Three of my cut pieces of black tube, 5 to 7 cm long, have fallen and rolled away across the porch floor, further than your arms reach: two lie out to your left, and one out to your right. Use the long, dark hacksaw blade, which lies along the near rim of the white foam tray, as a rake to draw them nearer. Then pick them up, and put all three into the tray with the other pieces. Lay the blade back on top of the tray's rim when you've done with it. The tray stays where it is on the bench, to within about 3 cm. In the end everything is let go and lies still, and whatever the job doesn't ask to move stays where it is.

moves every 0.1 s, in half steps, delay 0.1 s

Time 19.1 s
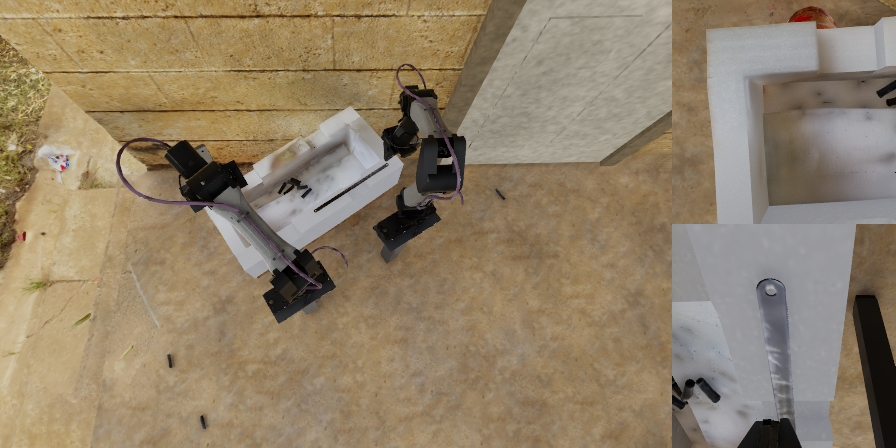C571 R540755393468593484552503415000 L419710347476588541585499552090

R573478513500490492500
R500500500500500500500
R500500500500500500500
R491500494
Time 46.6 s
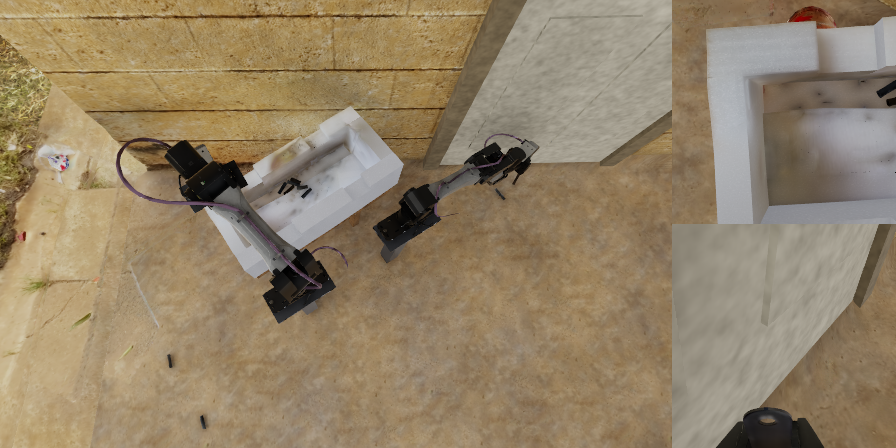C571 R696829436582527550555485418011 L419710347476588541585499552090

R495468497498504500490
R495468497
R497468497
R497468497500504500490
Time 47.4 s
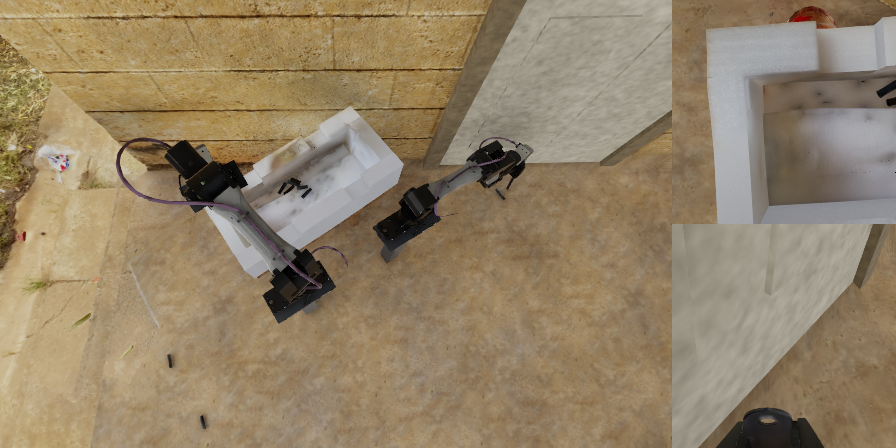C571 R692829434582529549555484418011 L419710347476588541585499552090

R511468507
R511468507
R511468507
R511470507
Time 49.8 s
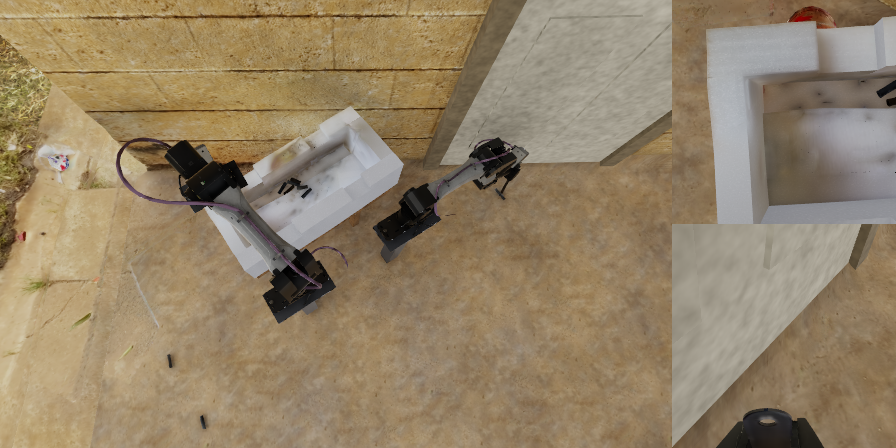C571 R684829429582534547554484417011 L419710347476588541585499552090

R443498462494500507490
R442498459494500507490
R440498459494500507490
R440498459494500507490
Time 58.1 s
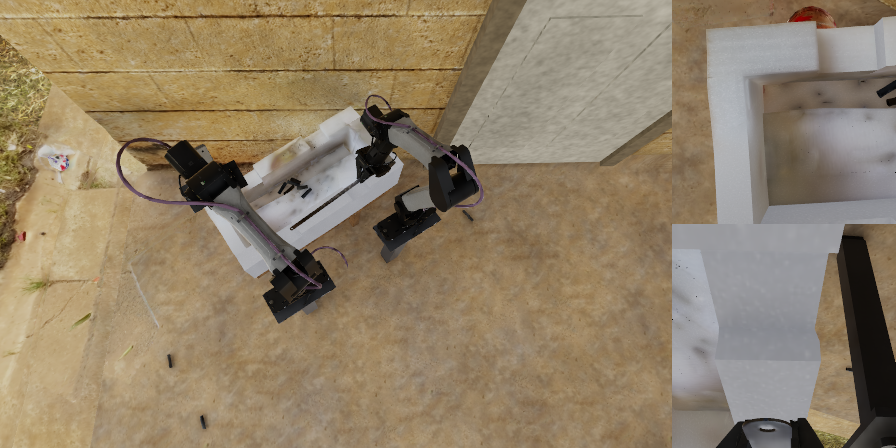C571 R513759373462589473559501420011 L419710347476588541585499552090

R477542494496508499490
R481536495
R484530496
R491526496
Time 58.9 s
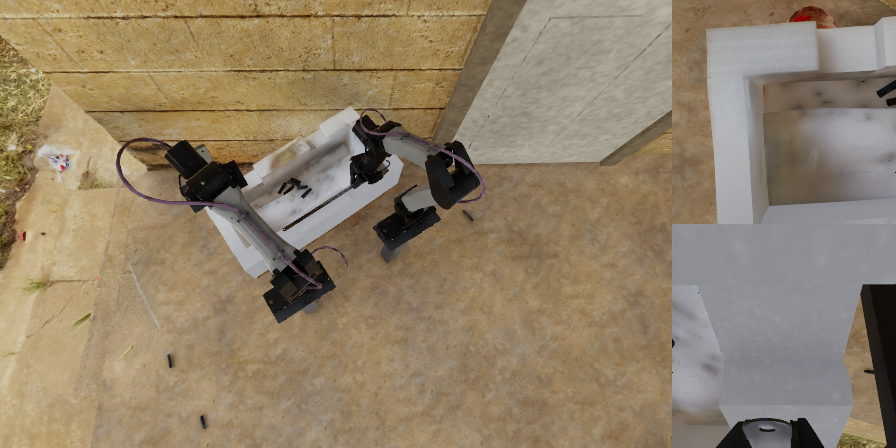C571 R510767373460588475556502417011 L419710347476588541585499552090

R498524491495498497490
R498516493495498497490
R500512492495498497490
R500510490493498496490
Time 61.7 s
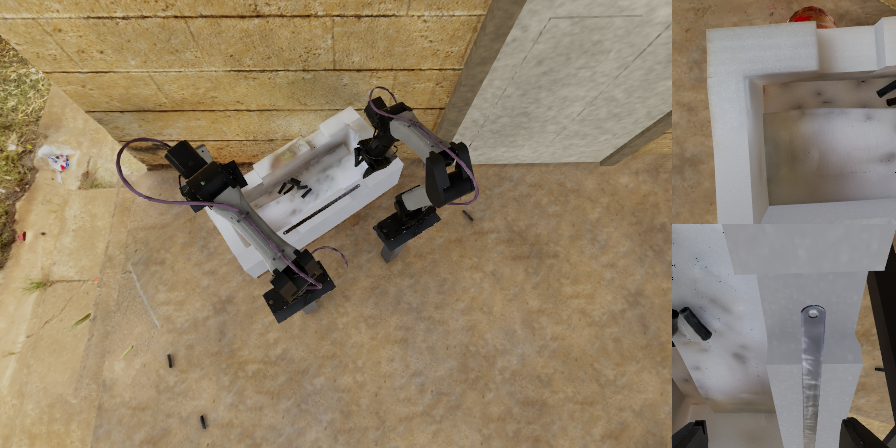C571 R519756382462590478553502415048 L419710347476588541585499552090

R572510519502482482500
R570508527506482483511
R574510534508484483511
R585512547507486481506
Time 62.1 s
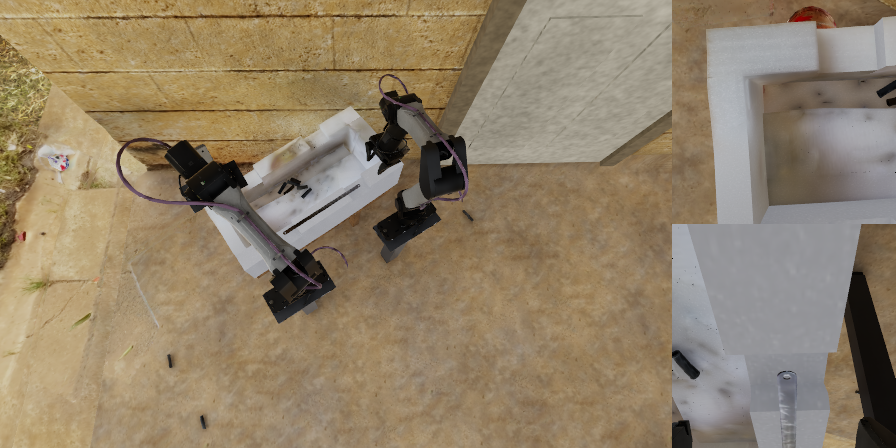C571 R529757387469592477556499417058 L419710347476588541585499552090

R568510535506486485500
R568510533506484483511
R574512534506484483511
R586514545507486481506
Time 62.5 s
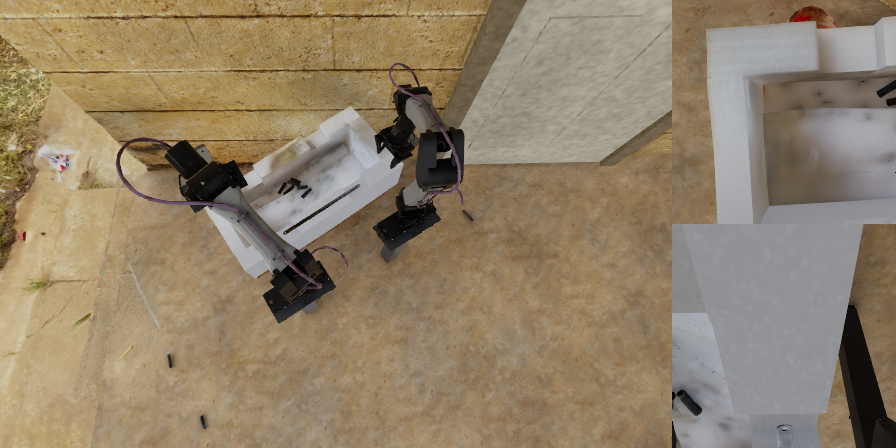C571 R538758393475595480558498418069 L419710347476588541585499552090

R568514535506488485500
R569518531506486483509
R574524534508486483509
R588530546510488482505
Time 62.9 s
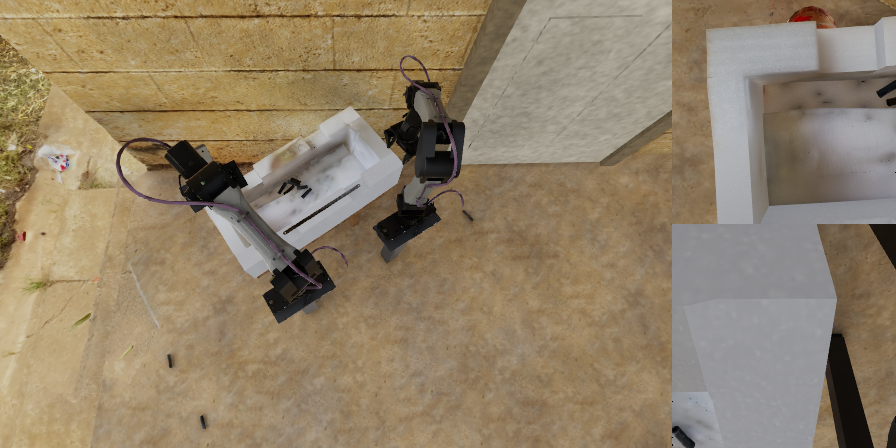C571 R548760398480596480560496420077 L419710347476588541585499552090

R573526540510490484500
R572532536510488484507
R576538535512488484507
R590548538510490482500
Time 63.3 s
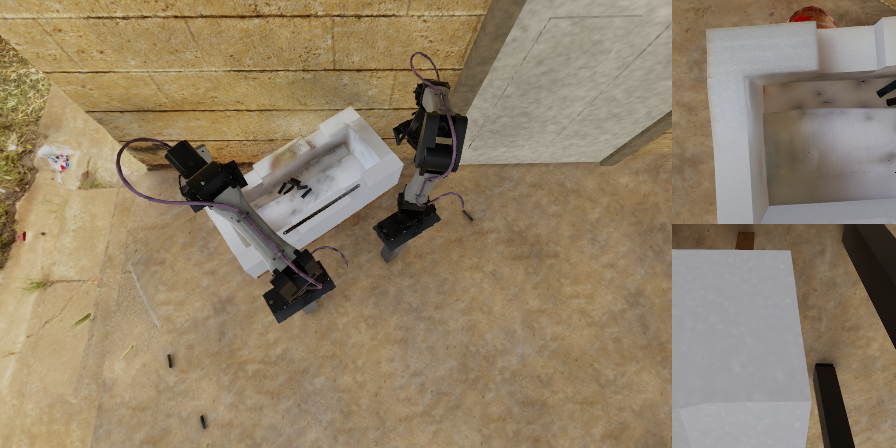C571 R557764403486597483561495421084 L419710347476588541585499552090

R573540530510492484500
R569546523510490484505
R570554517510490484505
R582568511508492485500
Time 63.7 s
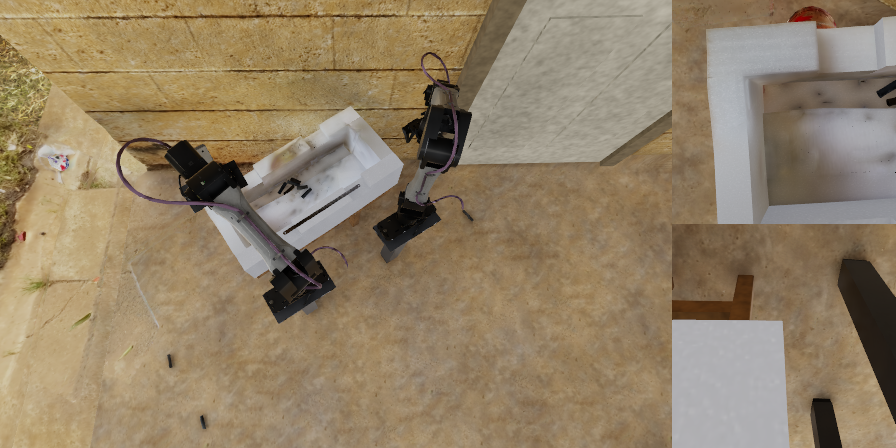C571 R567769407491599488561496421088 L419710347476588541585499552090

R566558508503492486500
R564560507505492487500
R563564505508492485500
R572578499508494485500
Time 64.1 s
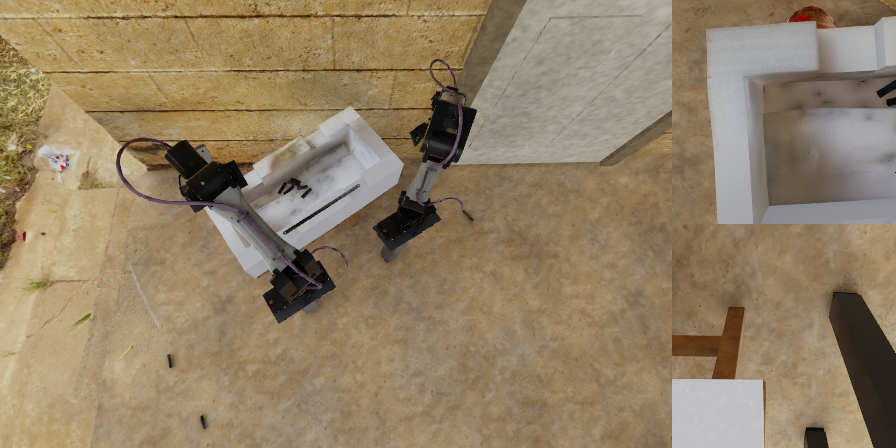C571 R575777408494599490562496421088 L419710347476588541585499552090

R561564496505496487500
R560564500507494487500
R560566500509494488500
R567580493507494487500
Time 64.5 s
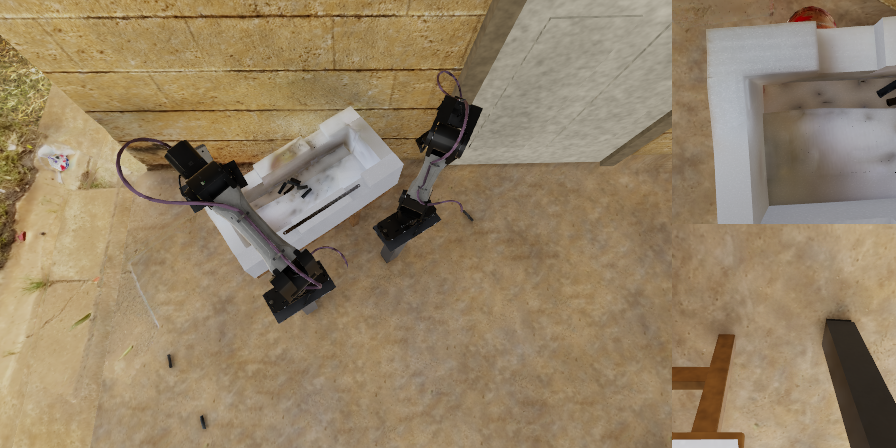C571 R583787407497600493561496421088 L419710347476588541585499552090

R553564492505496489500
R555564495507494487500
R558566497510494486500
R566580489507496487500
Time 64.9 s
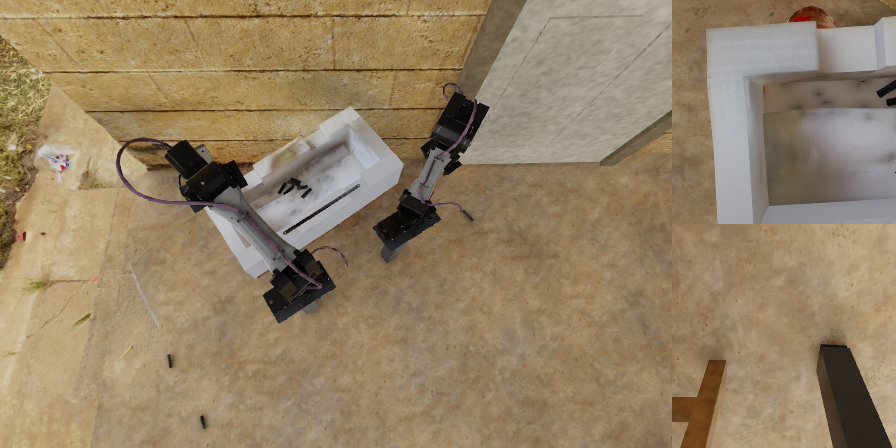C571 R589796405499600495561497421088 L419710347476588541585499552090

R554564488505496489500
R555562493505494487500
R559564495508494485500
R564578489507496487500
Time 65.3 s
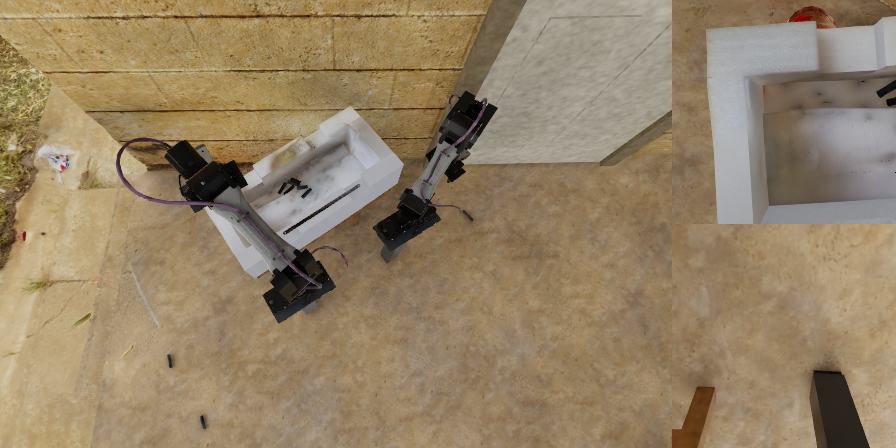C571 R596806404501600497561497421088 L419710347476588541585499552090

R552562488505496489500
R556560491505496487500
R561560496508494485500
R570574492508496485500
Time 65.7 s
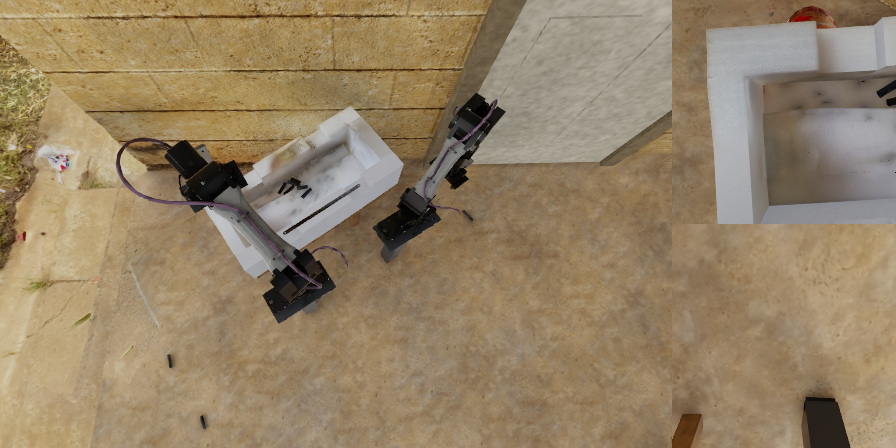C571 R602816402502600499560498420088 L419710347476588541585499552090

R559558494505496487500
R558556497508496485500
R562558498508496483500
R570574492508496485500
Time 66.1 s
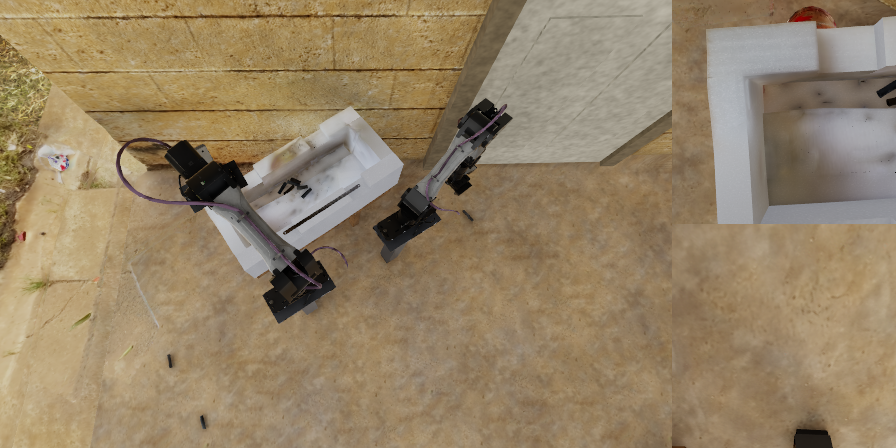C571 R609825401505600502560498420088 L419710347476588541585499552090

R556558489505498487500
R556556491507496487500
R557558493507496487500
R564574491507496487500
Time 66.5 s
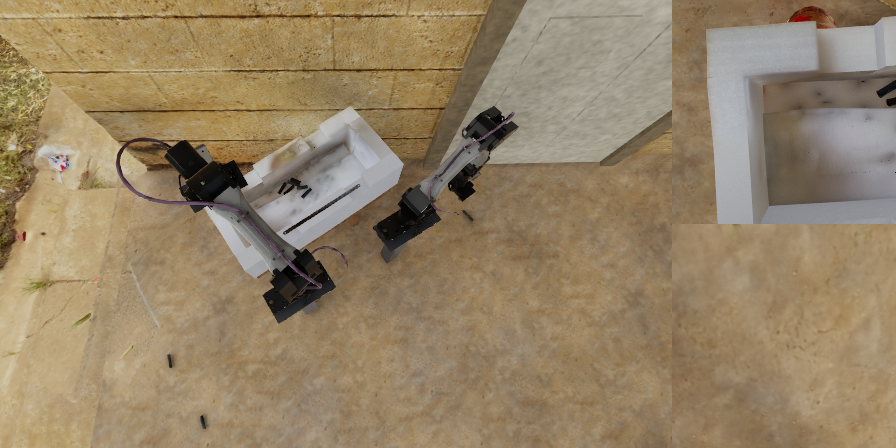C571 R616835399508600504559498420088 L419710347476588541585499552090

R548560487505498489500
R546558486504496491500
R549560491507496489500
R560574490509496490500
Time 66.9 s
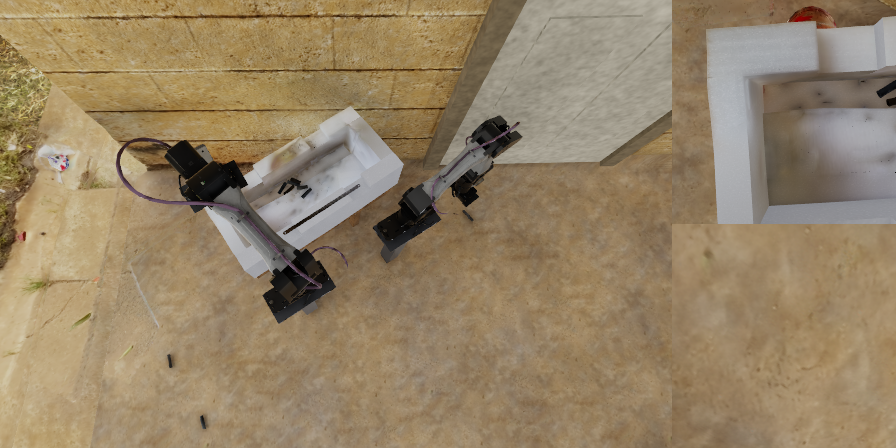C571 R624844398511599506559498419088 L419710347476588541585499552090

R543558485506498491500
R539558485506496493500
R542562487506496491500
R552576488508496492500
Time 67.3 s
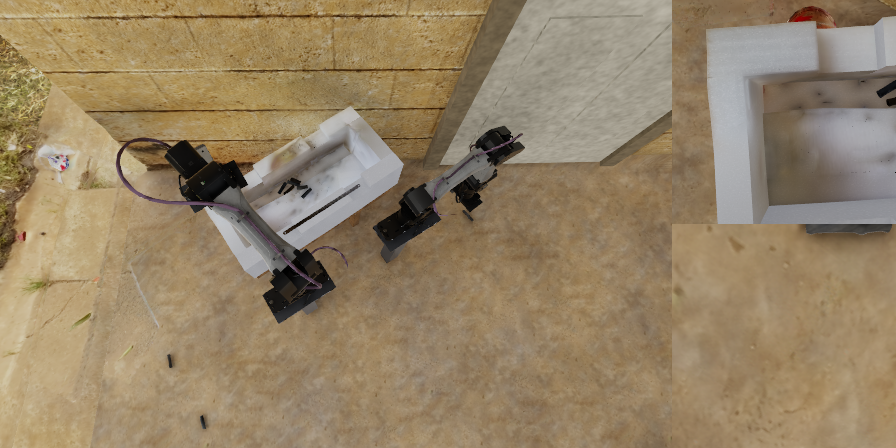C571 R631854397514599508559498419088 L419710347476588541585499552090

R539560485506498493500
R535560482506498493500
R538562486506496493500
R546572486506496491500
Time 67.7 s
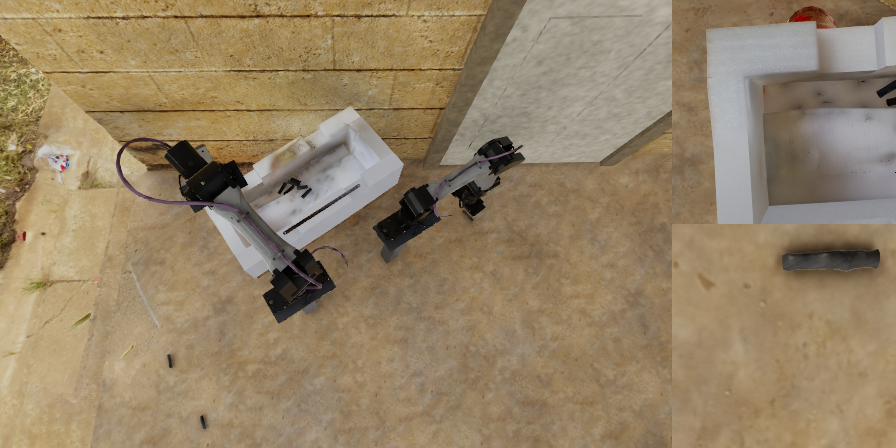C571 R638863395517598511558499419088 L419710347476588541585499552090

R535560482504498493500
R525552481503498495500
R518546486503496497500
R519546488503496497500
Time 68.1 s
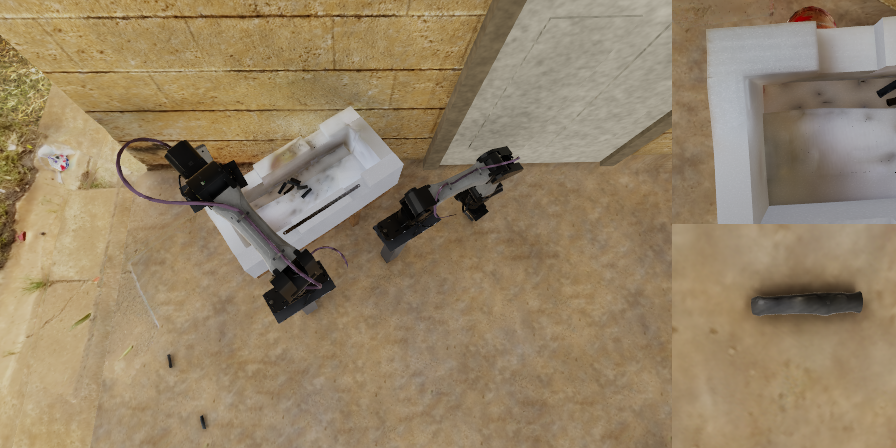C571 R645871394520597513558499418088 L419710347476588541585499552090

R512542482502498499500
R505538481
R498534481502498500500
R496532483
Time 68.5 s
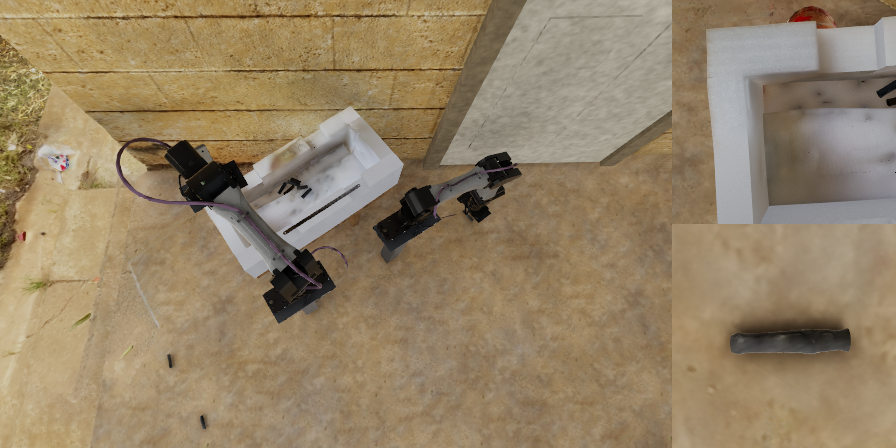C571 R648875394521597514558499418088 L419710347476588541585499552090

R496532483
R498532483
R500530484
R494524484
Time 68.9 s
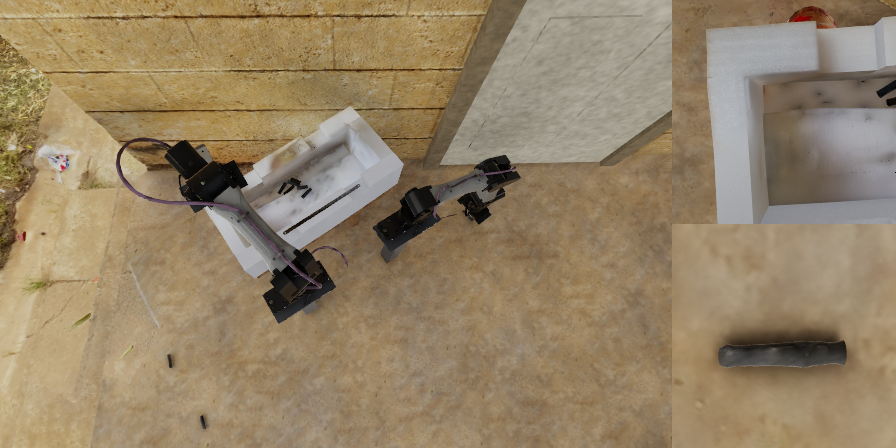C571 R650878394522596515558500418088 L419710347476588541585499552090

R489520485
R485518484
R487518485
R487518485
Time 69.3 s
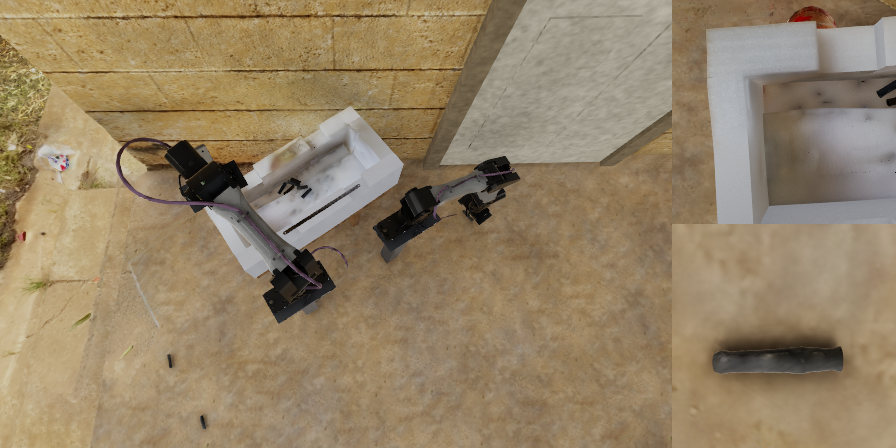C571 R650878394521596515558500419088 L419710347476588541585499552090

R487518485
R489514487
R496508493
hold
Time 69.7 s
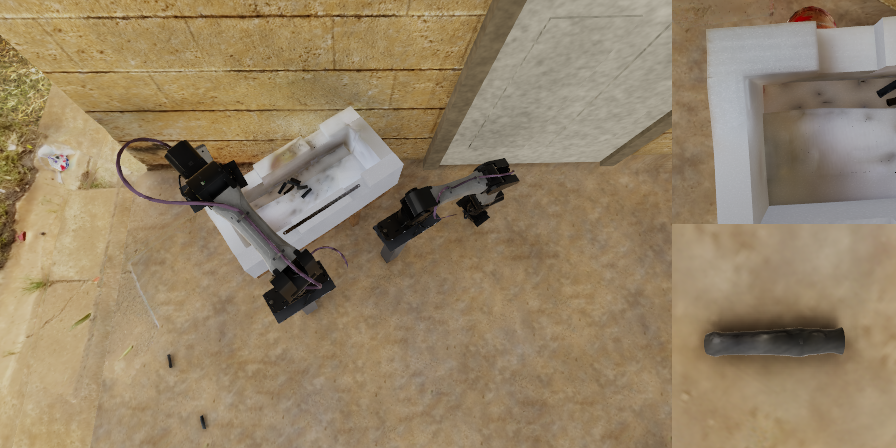C571 R648881391520597514558500419088 L419710347476588541585499552090

R505498503
hold
hold
hold
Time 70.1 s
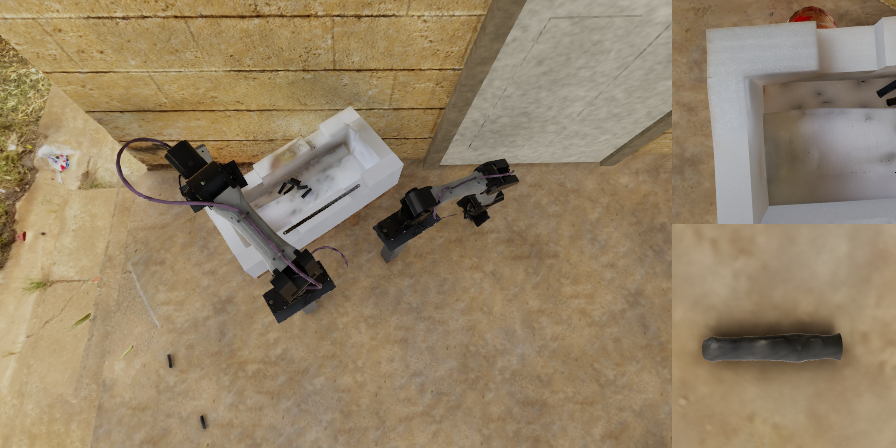C571 R649881392521597515559500419088 L419710347476588541585499552090

hold
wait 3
R503524503
R508544508
R510556509
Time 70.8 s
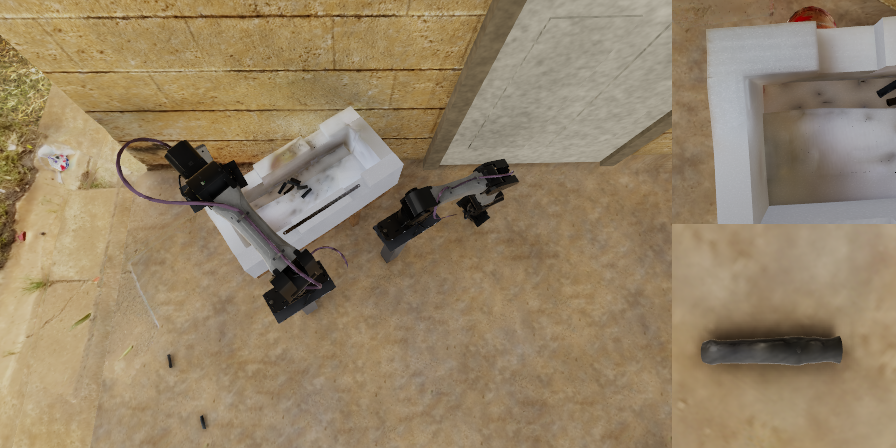C571 R650883392522596516559500419088 L419710347476588541585499552090

R502552507
R499540506
R502530507
R502520507
